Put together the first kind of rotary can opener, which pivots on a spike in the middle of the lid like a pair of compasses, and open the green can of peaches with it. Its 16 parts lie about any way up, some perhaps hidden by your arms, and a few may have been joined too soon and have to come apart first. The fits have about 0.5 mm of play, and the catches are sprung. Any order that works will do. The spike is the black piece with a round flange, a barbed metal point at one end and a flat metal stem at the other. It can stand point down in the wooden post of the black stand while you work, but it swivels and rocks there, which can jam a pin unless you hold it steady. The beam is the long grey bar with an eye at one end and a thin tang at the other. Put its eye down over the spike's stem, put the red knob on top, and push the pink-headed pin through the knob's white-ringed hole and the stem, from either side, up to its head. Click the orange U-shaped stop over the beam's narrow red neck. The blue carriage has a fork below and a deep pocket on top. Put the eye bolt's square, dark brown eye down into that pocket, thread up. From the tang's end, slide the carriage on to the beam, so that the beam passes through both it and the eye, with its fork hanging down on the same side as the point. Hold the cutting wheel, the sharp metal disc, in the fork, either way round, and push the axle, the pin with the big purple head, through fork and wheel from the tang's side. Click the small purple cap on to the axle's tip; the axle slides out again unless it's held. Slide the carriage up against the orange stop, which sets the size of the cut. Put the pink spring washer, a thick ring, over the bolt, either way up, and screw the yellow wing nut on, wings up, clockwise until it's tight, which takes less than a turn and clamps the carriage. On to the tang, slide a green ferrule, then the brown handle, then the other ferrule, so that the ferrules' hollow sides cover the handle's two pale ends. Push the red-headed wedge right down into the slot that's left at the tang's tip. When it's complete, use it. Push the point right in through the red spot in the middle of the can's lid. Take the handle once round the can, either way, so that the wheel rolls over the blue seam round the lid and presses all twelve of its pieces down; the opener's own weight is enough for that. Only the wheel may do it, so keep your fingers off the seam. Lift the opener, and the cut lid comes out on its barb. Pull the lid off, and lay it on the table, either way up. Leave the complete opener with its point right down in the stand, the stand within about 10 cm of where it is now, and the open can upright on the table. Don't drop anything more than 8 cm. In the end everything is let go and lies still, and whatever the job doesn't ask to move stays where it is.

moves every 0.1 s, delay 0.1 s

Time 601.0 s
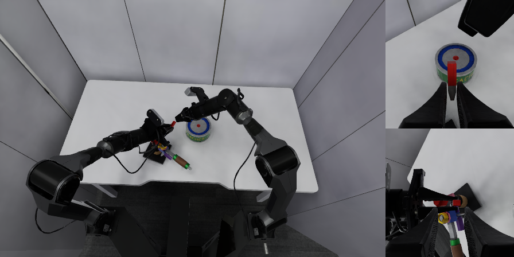C560 R489673363429570505564562545028 L487692359564556553562503422009

L503483498504501497492
L503483498504501497492
L503483498504501497492
L503483498504501497492
L503483498504501497492
L503483498504501497492
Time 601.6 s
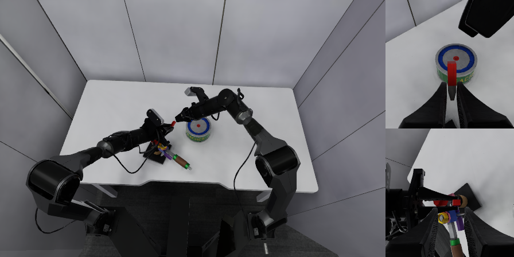C560 R489673363429570505564562545028 L487692359564556553563503422009

L503484498504501497492
L503484498504501497492
L503484497504501498492
L503484497503501498492
L503484497503502498492
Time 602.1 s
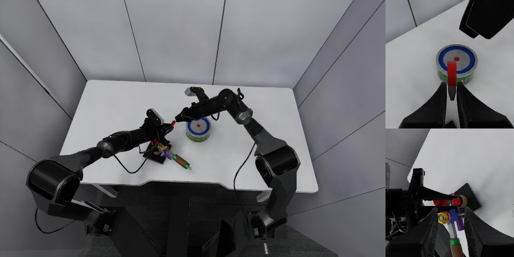C560 R489673363429570505564562545028 L487692359564555554563503422009

L503484497503502498492
L503483498504501497492
L503483499504501497492
L503483499504501497492
L503483498504501497492
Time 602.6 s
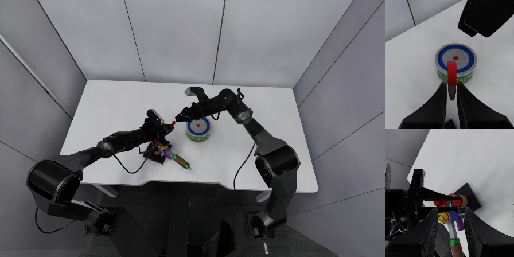C560 R489673363429570505564562545028 L487692359564556553563502422009

L503483498504501497492
L503483498504501497492
L503483498504501497492
L503483498504501497492
L503483498504501497492
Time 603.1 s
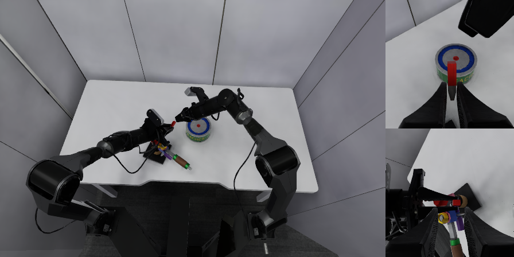C560 R489673363429570505564562545028 L487692359564556553563503422009

L503483498504501497492
L503484498504501498492
L503484498504501498492
L503484498504501498492
L503484498504501498492
L503484498504501498492
L503484498504501498492
L502486498503501498492
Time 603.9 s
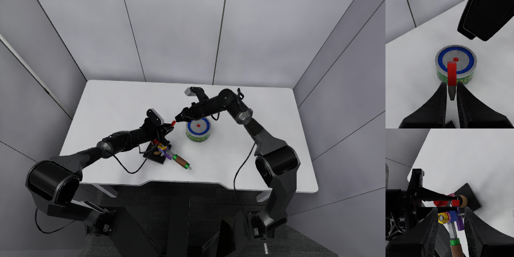C560 R489673363429570505564562545028 L487691359564555554563503422009

L501491499
L501495499
L501497500
L501497500
L501497500
L501497500
L501497500
L501497500
L501497500
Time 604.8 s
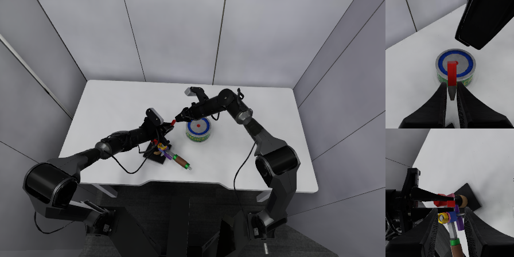C560 R489673363429570505564562545028 L488689358565553554562504422009

L501497500
L501497500
L501498500
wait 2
R496503500500500499500
R492507500500499498500
R492507499
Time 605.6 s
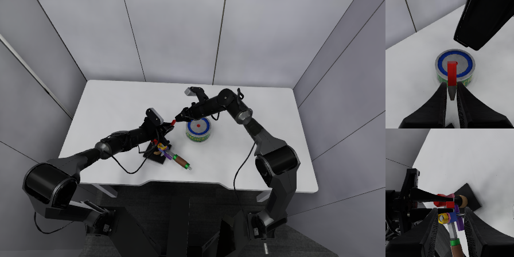C560 R489673363429570505564562545028 L488688358565553554562504422009

R491508499
R492508499
R492508501
R494506502
R494505503
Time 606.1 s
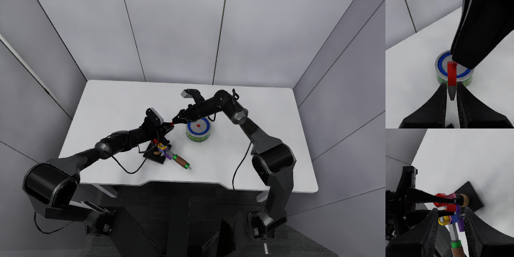C560 R486677362430571503564562545028 L488688358565553554562504422009

R493505503
R492506503
R493505503
R495503503
R496501502
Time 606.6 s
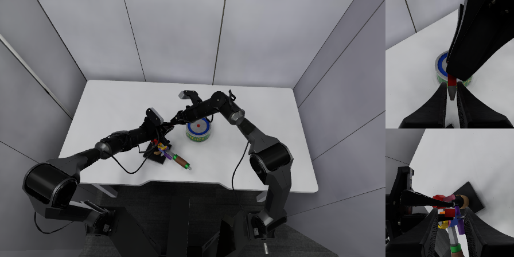C560 R484679362430571503565562545028 L488688358565553554562504422009

R497500502
R498500502
R498500502
R498500502
R498500502
R498500502
R498500502
R498500502
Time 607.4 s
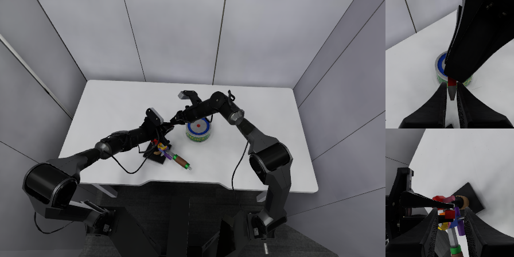C560 R484679362430571503565562545028 L488688358565553554562504422009

hold
hold
R500500500501500500471
R500500500501500500471
R500500500501500500486
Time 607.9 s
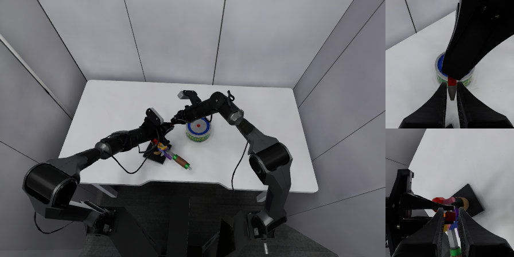C560 R483679363430571504565561545013 L488688358565553554562504422009

R501500500500500500489
R501500500500500500489
R501501500500500499489
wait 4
L500500500500500500523
L500500500500500500523
L500500500500500500517
hold
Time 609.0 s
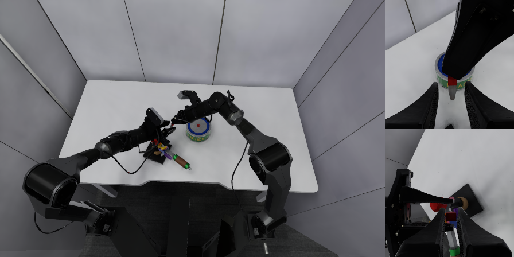C560 R483679363430572504565561545011 L488688358566552554562504422029

hold
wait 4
L493496495
L486491489
L480488484
L476491481
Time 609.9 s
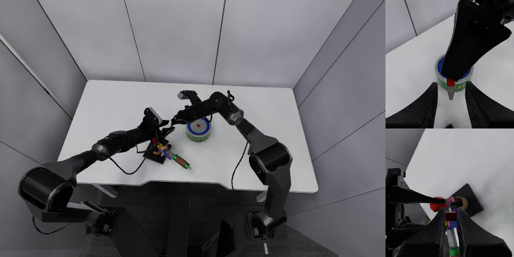C560 R483679363430572504565561545011 L487684357566551555562505421030

R502494488502500497490 L480493482497499500519
R505489476504499494490 L485494485497498498519
R516491456510499487490 L494491486494494490510
R526495443516498481490 L501487487492490483500
R538508438522496478490 L505486486488487477500
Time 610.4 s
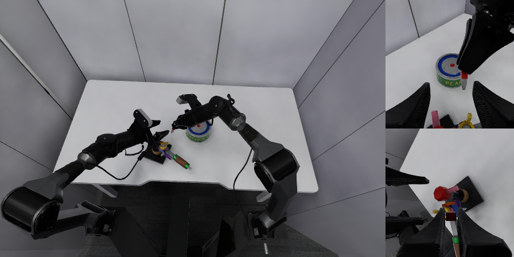C560 R485677356435576506568555548011 L481678351567549556563502422049

R544517440526494477490 L507486485485485473500
R542528449528491480490 L505493486482483474500
R535532455528489484490 L503499487480483475500
R520532466522488490490 L501509487477484478500
R507530474517489494490 L500515486475484479500
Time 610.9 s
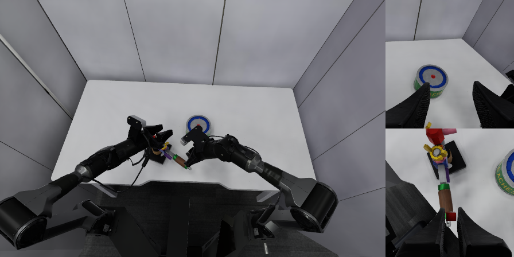C560 R500686327459587528572511569011 L486669345571534561570459441049

R499523485511492498490 L500522485473485482500
R497518493507496500490 L500527484471486484500
R498509498504498501490 L501533482470487486500
R499505500 L503537480469487488500
R499504500 L504541478468488490500
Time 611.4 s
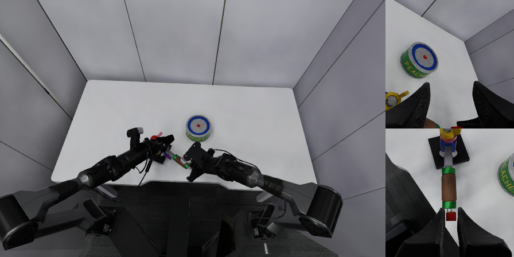C560 R500694322460585535566500575011 L487674340568539562563425478049

R500504499 L505545477466488492500
R501504499 L507550476465489495500
R501504499 L509552475465489497500
R501504499 L510550478467489498500
R501504499 L512546482470489499500
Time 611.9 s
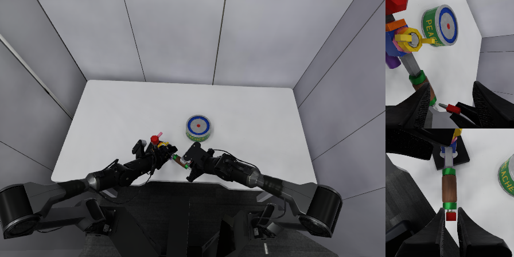C560 R500694322460584535566500575011 L490689333564556552551418525049

R501504499 L511537489477491500500
R501504500 L510530493482493501500
R501502500 L505521495489497502500
L503514496494500503500
L501510496497501503500
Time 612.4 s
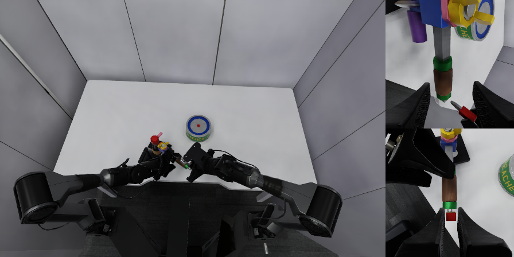C560 R500694322460584535566500575011 L493700330560567544545427551049

L500509497498502503500
L500508497498502503500
L500508497499502503500
L499508497499502503500
L499508497498502503500
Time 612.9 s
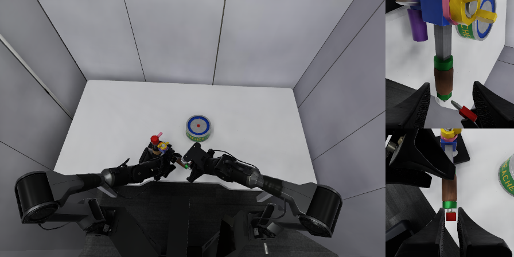C560 R500695322460584535566500575011 L493700330560568543545427552049

L499508497498502503500
L499508497499501502500
L499508498
L499508498
L498508499499501503500
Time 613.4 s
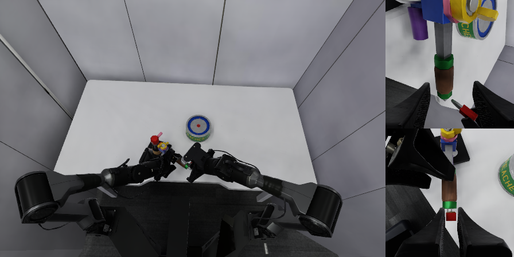C560 R500695322460584535566500575011 L494700330560568543545427552049

L498509498499501503500
L498509498499502503500
L498509498499501503500
L498509498499501503500
L498509498499501503500
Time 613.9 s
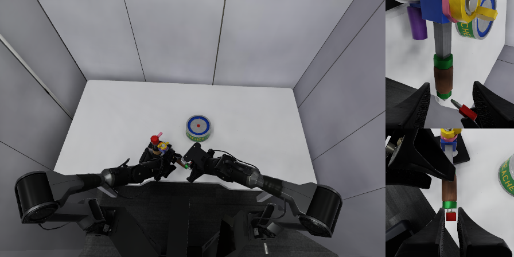C560 R500695322460584535566500575011 L494700330560568543545427552049

L498509498499501503500
L498509498499501503500
L498509498499501503500
L498509498499502503500
L498509498499502503500
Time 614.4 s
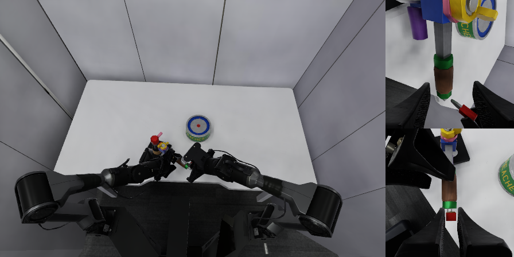C560 R500695322460584535566500575011 L494700330560568543545427552049

L498509498499501503500
L498509498498501503500
L497509499498501503500
L497509498499501503500
L498509498499501503500
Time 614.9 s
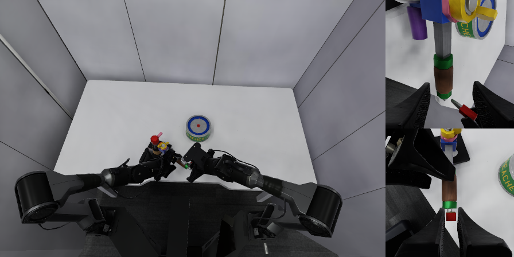C560 R500695322460584535566500575011 L494700330560568543545427552049

L498509499499501503500
L498509499499501503500
R499500499 L498509499499501503500
R498499499 L498508499499501503500
R498499499 L498508499499501503500
R499499499 L498507499
L498506499
L498506499
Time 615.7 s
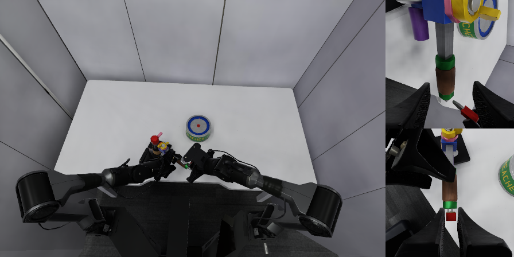C560 R500695322460584536566499575011 L494701330560568542546428552049

L498506499
L498506499
L498505499
L498505499
L498506499
L498506499
L498505499
L498505499
L498506499
L498506499
L498505499
L498505499
L498506499
L498506499
L498506499
L498505499
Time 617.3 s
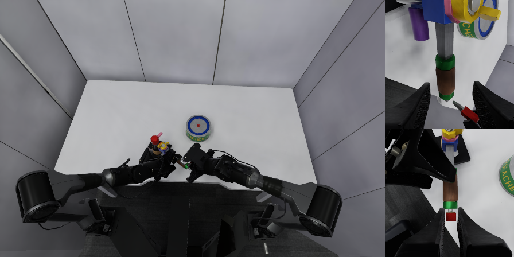C560 R500694321460584535566500575011 L494701330559568542546428551049

L498505499
L498506499
L498506499
L498506499
L498506499
L498506499
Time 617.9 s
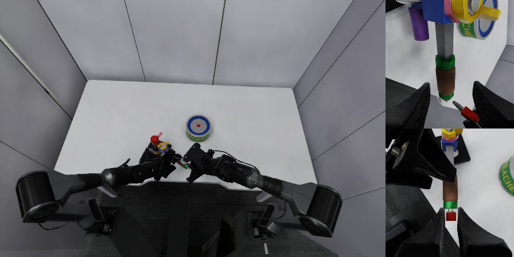C560 R500694321460584535566500575011 L494701330560568542546428551049

L498506499
L498505499
L498505499
L498504499
L499503499
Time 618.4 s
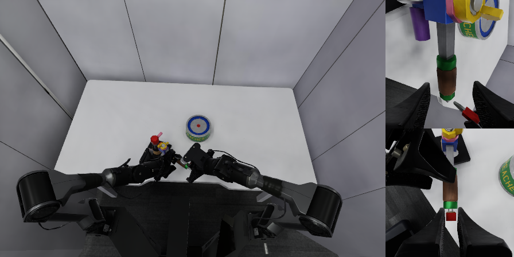C560 R500694321460584535566500575011 L494701330559569542547428552049

R499501501 L498503499
R499503501 L498503499
R499505501 L498503499
R499507501 L499503499
R499506501 L499503499
R499504500 L499503498
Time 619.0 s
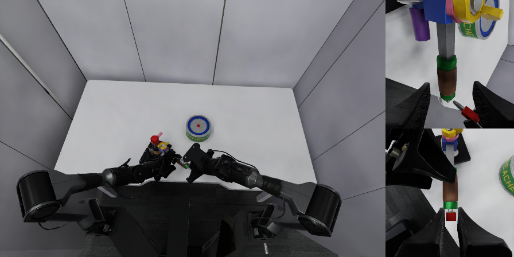C560 R500695322460585535566500575011 L494701330559569542547428551049

R500504500 L499503499
R500504500 L499502499
R500504500 L498502499
R500504500 L499502499
R501504500 L499502499
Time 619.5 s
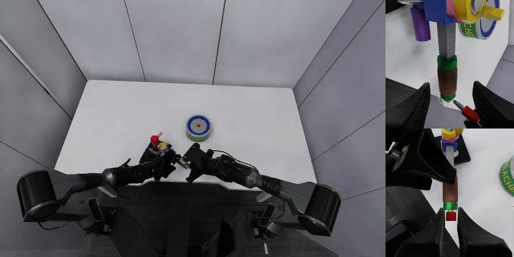C560 R500695322460584535566499575011 L494702330559569542547428551049

R500504500 L499502499
R501504500 L499502499
R501504499 L499502499
R501504499 L499502499
R501503500 L499502499
R501503500 L499502498
R501503500 L499502498
R500503500 L499502499
R500503499 L499502499
R501503500 L499502499
R501503500 L499502499
R501503500 L499502499
R500503499 L499502499
R500503499 L499502499
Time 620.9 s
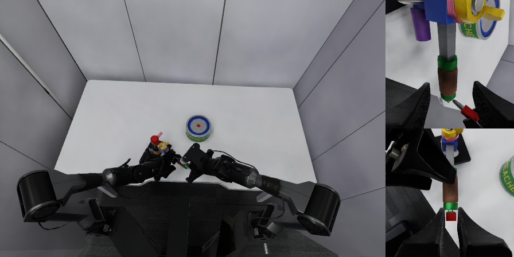C560 R500695322460584536566500575011 L494702330559569542547428551049

R501502500 L499502499
R501502500 L499502499
R501502500
R500502499
R500502499
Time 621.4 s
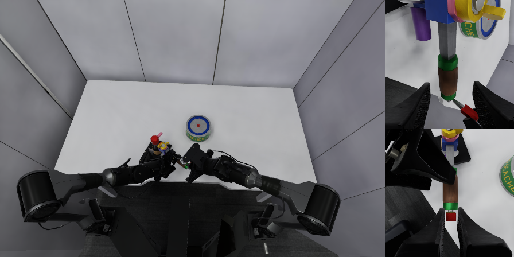C560 R500696322460584536566500575011 L494702329559569542547429552049

R501502500
R501502500
R501502500
R500502499
R500502499
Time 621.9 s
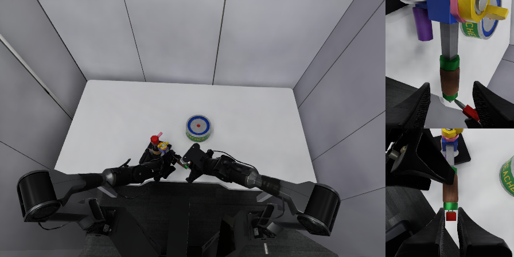C560 R500696322460584536566500575011 L493702329559569541548429552049

R501502499
R501503500
R501504500
R501503500
R501503499
R501502499
R501502500
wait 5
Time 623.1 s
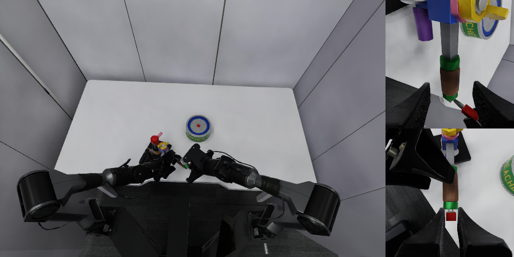C560 R500696322460584535566500575011 L493702329559570541548429552049

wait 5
R500502500
R499503500
R499505500
R499505500
R500505500
